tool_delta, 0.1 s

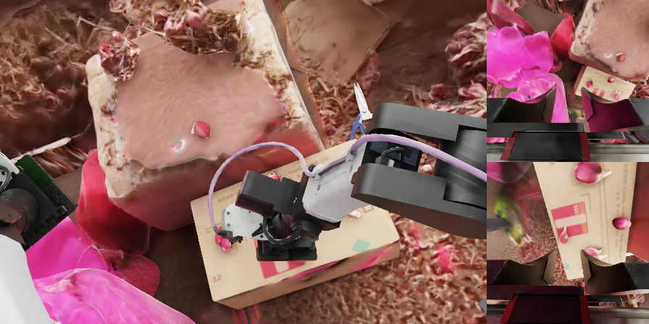R -182 861 227, -47 88 -1, -5 -2 100, 53. L -501 597 228, -38 78 51, 81 1 59, 56. Camera 1114, -28 87 40, 95 31 0

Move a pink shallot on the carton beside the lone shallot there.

R497487520508502490499 L468492495503483494501
